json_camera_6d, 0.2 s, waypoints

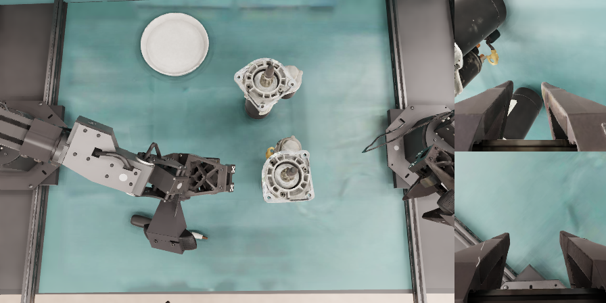R 330 94 597, -32 45 83, -70 -70 12, 39. L -27 41 652, 44 5 90, -90 -6 44, 22. Camera 799, 2 -19 -98
{"right": {"position": [0.330, 0.094, 0.597], "rotation": [-0.642, 0.545, -0.540, -0.699, -0.705, 0.120], "gripper": 0.039}, "left": {"position": [-0.027, 0.041, 0.652], "rotation": [-0.076, 0.997, -0.016, -0.895, -0.061, 0.442], "gripper": 0.022}}

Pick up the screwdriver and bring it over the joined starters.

{"right": {"position": [0.331, 0.094, 0.597], "rotation": [-0.652, 0.539, -0.533, -0.690, -0.714, 0.121], "gripper": 0.040}, "left": {"position": [-0.056, 0.079, 0.664], "rotation": [-0.484, 0.872, 0.072, -0.797, -0.473, 0.376], "gripper": 0.022}}
